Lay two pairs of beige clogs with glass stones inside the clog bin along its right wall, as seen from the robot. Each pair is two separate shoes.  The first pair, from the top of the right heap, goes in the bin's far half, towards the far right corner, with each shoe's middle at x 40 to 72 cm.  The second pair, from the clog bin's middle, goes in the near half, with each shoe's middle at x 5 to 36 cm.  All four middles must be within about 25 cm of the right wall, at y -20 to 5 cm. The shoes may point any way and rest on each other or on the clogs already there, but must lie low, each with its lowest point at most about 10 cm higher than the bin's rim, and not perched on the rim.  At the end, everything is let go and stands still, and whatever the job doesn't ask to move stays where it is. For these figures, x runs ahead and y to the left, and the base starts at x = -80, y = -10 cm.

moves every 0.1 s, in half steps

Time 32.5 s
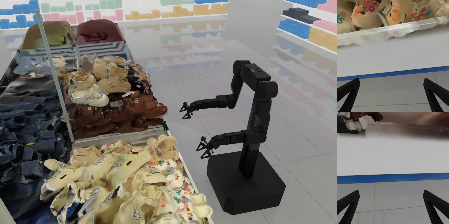C533 R536830746418556490481489597099e649804775 L562828612420554473478516596099e679803630

R500486508498502498461 L510504502 B500500499
R501470513499504494461 L522512505502500498500
R497428532497508493475 L547520512507500497500
R493392545495508493495 L568530516507500495500
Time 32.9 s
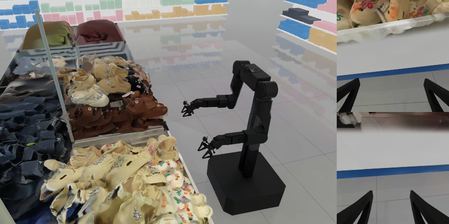C533 R538827750424565492483492598058e648803776 L567830614420555475479514597100e683803631

R484356564497512493500 L587536516508498493500
R484344568498514491500 L591532513509498496500
R484340564495514493500 L593528515509498498500
R488346565495514493500 L595530514509498496500
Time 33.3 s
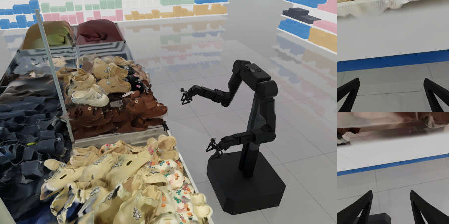C533 R538802763435576498492496600058e638798784 L584836618422558478480509597100e699802635

R490350567498514491500 L593530513509500496500
R492352568498512491500 L594530511507500495500
R492354566498512491500e401252780 L594532510507498495500
R503360591520508484500e416192764 L594532510508498493500
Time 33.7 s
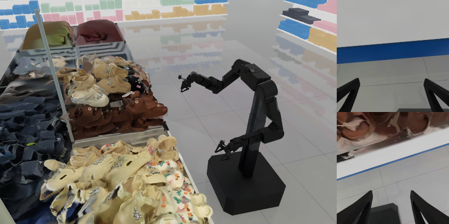C533 R536776774444583497503506600058e621773811 L602843621423561482480504598100e715798638

R507360583515510479500e439202671 L594534512506498493500
R501358580514510484500 L592534509505498495500
R504382558504508482500 L594540510506498493500
R503392572506512483500 L594542510504498493500
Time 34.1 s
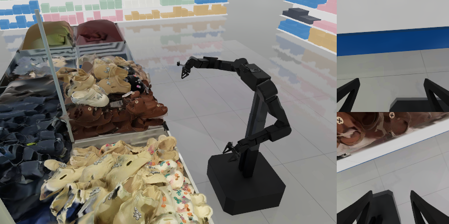C533 R537749788456590502509502600058e615724833 L619849625424563484481501598100e728792641

R503390601511514488500 L594544509504498493500
R503392611514514491500 L598550510504498491500
R509410614516512491500 L600556511504496489500
R511412621520508494500e560398506 L602562509504496489500
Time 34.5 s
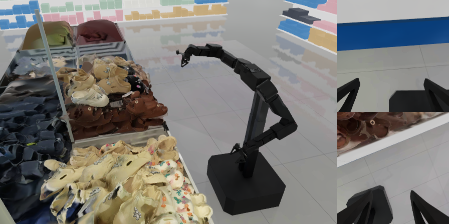C533 R538731803461591511512493599058e621700835 L632854628424564485481500598100e737787642

R518420637524508501500e569430512 L602562509504496489500
R523430644528506504500 L602562509503496486500
R525446644529504508500 L593556507502496488500
R524458638530498510500 L584550509502498488500
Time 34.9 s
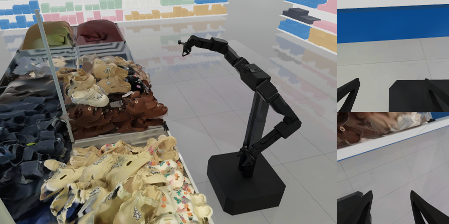C533 R542712832456583534512468594058e635692839 L649863630427567486481500598100e743781644

R527470636530494514500 L570544509502498490500
R528474639531494517500 L561538509502498490500
R529476635531492517500 L550530506502498490500
R528470630531492519500 L540524506501498494500
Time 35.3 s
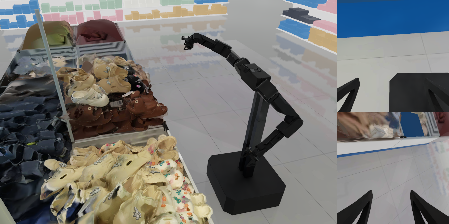C533 R546706859444565551508443582058e646704844 L657867631428568486481500598100e745779644

R526474618525494518500 L527518506
R524480607521494517500 L522516505501498494500
R520484588518496514500 L517512506503498495500
R520488572512498511500 L515512505503498495500
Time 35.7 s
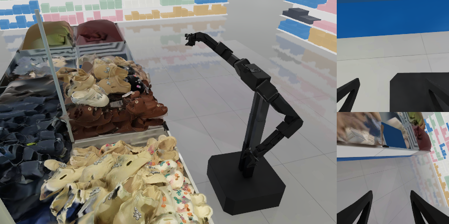C533 R550701878434548558510429570058e651713845 L658868631428568486481500598100e745779644

R514492548509498506500e516506501 L515510505
R513496535505500505500e514500501 L516510503
R506508520 L516510503
R504508509 L516510503
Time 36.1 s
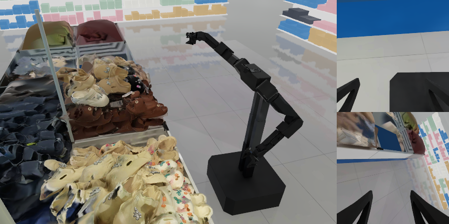C533 R551698884432543559512427567058e653713845 L658868631429569486481500598100e745779644

R501508504 L516510503
R501510504 L516510503
R501510504 L514508503
R502510502 L510506500
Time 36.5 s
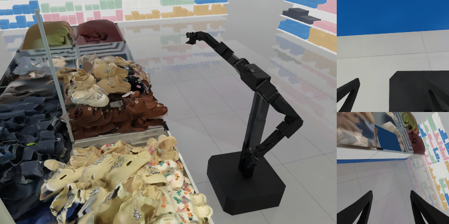C533 R551698884432543559512427567058e653713845 L659869632430570486481500598100e746779645

R502510502 L504502499
R502510502
R502510502
R502510502
R502508502
R502506502
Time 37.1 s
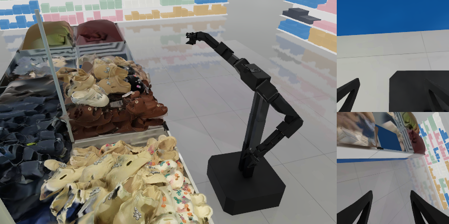C533 R551699884432543559512427567058e653713845 L660869632430570486481500598100e746779645

hold
hold
B505502501
B509505502
B513507502
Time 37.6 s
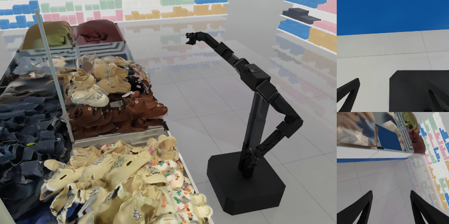C533 R551700884432544559512427567058e652713845 L659869631430570486480500598100e745779645

B516510502
B517511503
B518511503
B518511504
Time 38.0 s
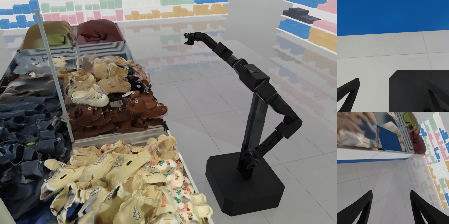C533 R547700880432544559512427567058e648713842 L656869628430570486480500598100e742779642

B518510504
B518510503
B518510503
B517510504
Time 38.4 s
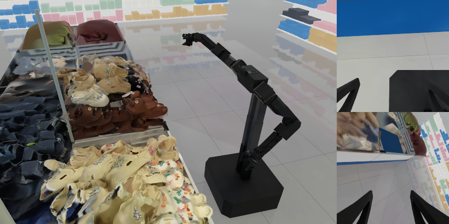C533 R542700876432544559511427567058e643713838 L653869624430570485479500598100e739779639

B517511504
B517511503
B518511503
B518511503
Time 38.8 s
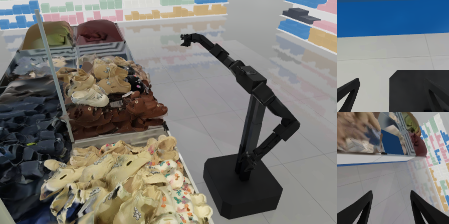C533 R538700872431544558511427567058e640713835 L651869621430570485479500598100e736779636

B518510504
B518510504
B518510504
B517510503
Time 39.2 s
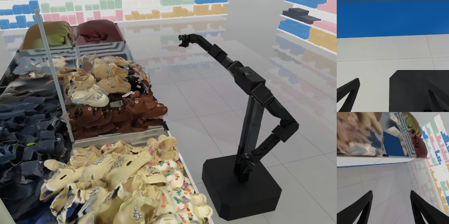C533 R532700867431544558510427567058e634713830 L647869617430570484478500597100e733779632

B517511503
B517511504
B518511504
B518511503
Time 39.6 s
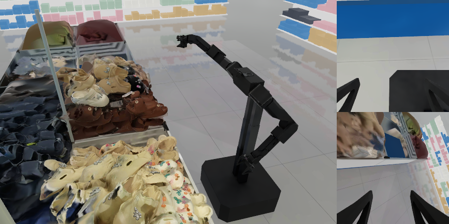C533 R527700862431544557510427568058e630713827 L644869613431570484477500597100e730779629

B518510503
B518510504
B518510504
B517510503
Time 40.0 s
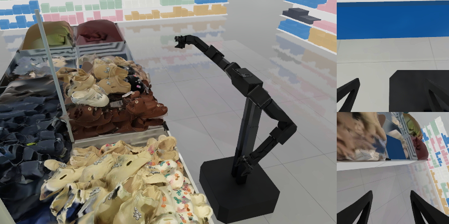C533 R523700858430544557509427568058e625713823 L641869609431570484476500597100e726779626

B517511503
B517511503
B518511504
B518511504
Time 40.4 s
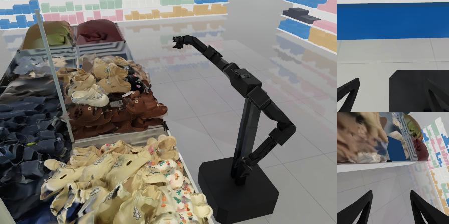C533 R518700853430544556509427568058e621713819 L638869606431570483476500597100e723779623

B518510504
B518510504
B518510503
B518510503
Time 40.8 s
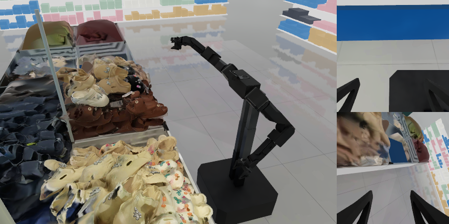C533 R513700848429544556508427568058e617713815 L635869602431570483475500597100e720779620

B518511503
B518511503
B517511504
B517511504
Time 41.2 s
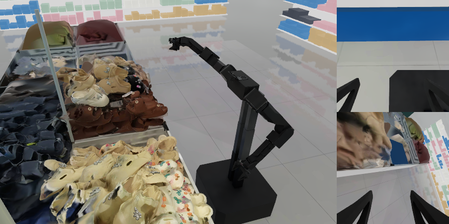C533 R509700844429544555508427568058e612713811 L632869598431570482475500597100e717779616

B517510504
B518510503
B518510503
B518510503
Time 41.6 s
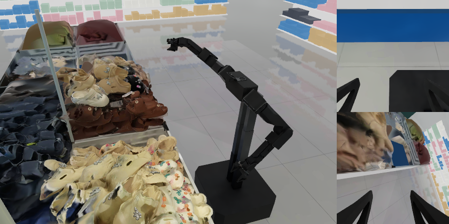C533 R504700839429544555507427568058e608713807 L629869594431570482474500597100e714779613

B518511504
B518511504
B517511503
B517510503
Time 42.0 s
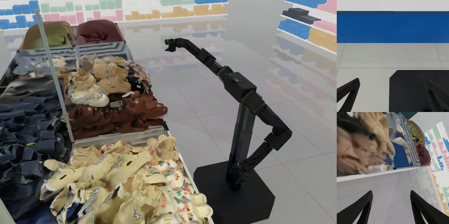C533 R500700834428544554507427568058e604713803 L626869590431570481473500596100e711779610

B517510503
B518510504
B518510504
B518511504
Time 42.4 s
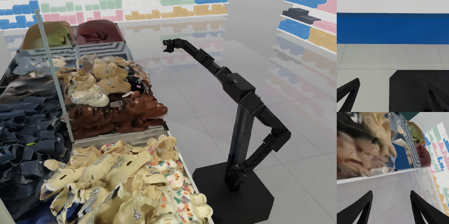C533 R496700830428544554507427568058e600713800 L624869587431570481473500596100e708779607

B518511504
B518511503
B518510503
B517510503
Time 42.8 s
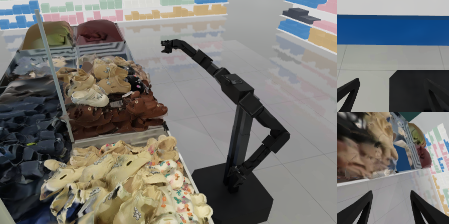C533 R491700826428544553506427568058e595713796 L621869583431570480472500596100e705779604

B517510503
B517510504
B518510504
B518511503
